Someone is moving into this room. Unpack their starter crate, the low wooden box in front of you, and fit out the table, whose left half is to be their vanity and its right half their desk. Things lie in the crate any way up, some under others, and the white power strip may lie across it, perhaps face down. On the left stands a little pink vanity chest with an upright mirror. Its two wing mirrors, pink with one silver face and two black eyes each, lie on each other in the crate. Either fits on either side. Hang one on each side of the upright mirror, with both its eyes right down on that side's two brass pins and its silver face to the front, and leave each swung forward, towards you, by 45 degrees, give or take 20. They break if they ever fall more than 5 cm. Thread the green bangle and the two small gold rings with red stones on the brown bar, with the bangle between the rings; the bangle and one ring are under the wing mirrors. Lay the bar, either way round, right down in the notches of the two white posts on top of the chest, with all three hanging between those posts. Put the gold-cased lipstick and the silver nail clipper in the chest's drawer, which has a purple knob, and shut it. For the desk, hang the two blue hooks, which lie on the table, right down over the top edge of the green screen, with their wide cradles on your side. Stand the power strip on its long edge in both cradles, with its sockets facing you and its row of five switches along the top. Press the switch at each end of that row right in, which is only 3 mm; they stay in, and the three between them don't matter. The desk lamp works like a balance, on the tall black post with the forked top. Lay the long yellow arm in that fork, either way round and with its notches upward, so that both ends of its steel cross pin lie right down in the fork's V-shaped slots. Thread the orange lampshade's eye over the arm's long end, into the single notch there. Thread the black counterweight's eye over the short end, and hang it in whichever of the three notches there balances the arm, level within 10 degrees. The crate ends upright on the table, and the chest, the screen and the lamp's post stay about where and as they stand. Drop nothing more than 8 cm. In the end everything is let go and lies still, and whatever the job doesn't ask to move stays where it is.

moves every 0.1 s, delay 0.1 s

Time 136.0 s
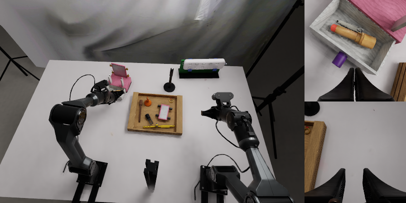C559 R576681346498581558600502500022 L447718387509584553593473526000

L502508495512521513500
L502509497512521512500
L502509498512521512500
L500512500512522512500
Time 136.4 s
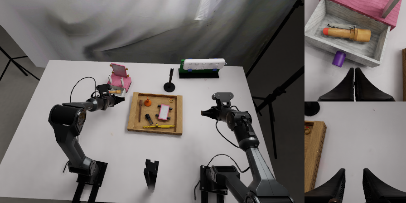C559 R576681346498581558600502500022 L448720385512578561599484502000

L499515501511522512500
L499515504509518510500
L500514507507514508500
L503509509505509504500
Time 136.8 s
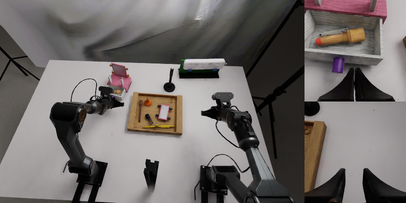C559 R576681346498581558600502500022 L447723386517572567598496479000

L504506511503505502500
L507502518502503500500
L508501524
L509502525
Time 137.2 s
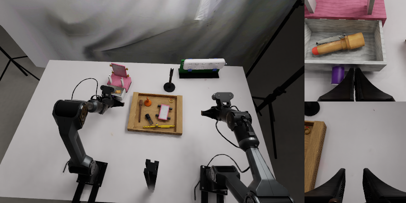C559 R576681346498581558600502500022 L448725391519571568596500473000

L508502523
L508502519
L507502512
L507502509
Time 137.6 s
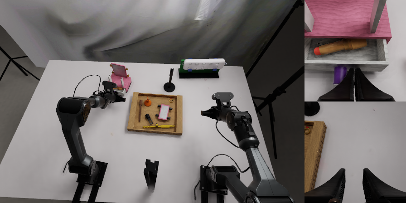C559 R576681346498581558600502500022 L449725398519571568596500474000

L507503509
L507503510
L507502510
L507502509
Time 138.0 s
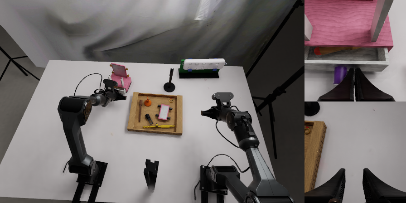C559 R576681346498581558600502500022 L450725401519571568596500474000

L507503509
L506503507
L505503504
L505503501
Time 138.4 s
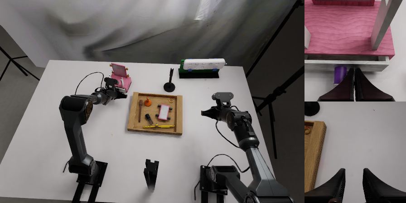C559 R576681346498581558600502500022 L450725403519571568596500474000

L505503501
L505503501
L505503501
L504502500
L503501500
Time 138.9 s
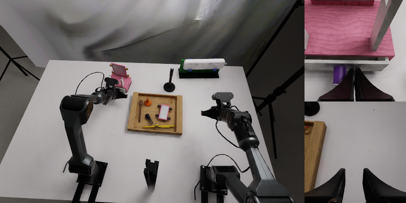C559 R576681346498581558600502500022 L451725403519571568596500473000

L502500500
hold
hold
L501500502
L502500504
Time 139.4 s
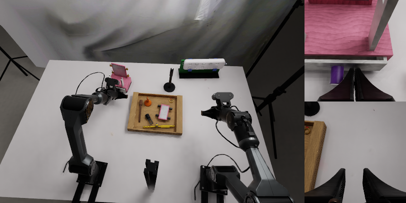C559 R576681346498581558600502500022 L451726403519571568596500473000

L502499505
L502499506
L502499505
L502499505
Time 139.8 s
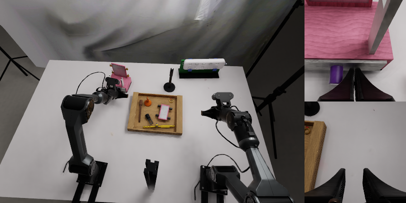C559 R576681346498581558600502500022 L452726405520570568596499473000

L501499503
L500499502
L500499502
L500499502
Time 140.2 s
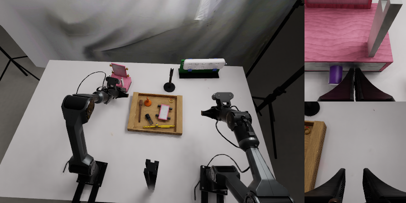C559 R576681346498581558600502500022 L452726405520571568596499473000

L500499502
L500499502
hold
hold
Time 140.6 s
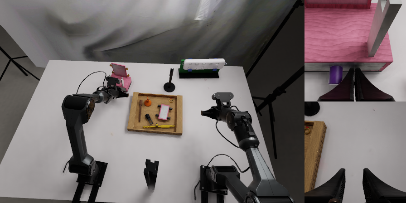C559 R576681346498581558600502500022 L453726406520571568596499473000

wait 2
L498498497
L497496493
R489506501499492498500 L495492486
R479511501498484495500 L493489479
R471516501498478494500 L493491479
R467519501498476493500 L494494482
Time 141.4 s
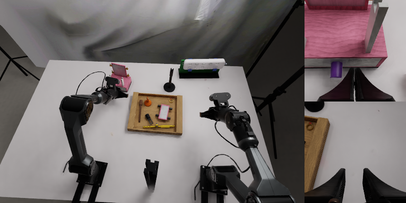C559 R573682345496582557599498510022 L452723403520570568596499473000

R466521501498476493500 L494496485
R466521500498476493500 L494497485
R470518500498478494500 L491490477498497501500
R474516500498481495500 L488482469497495502500
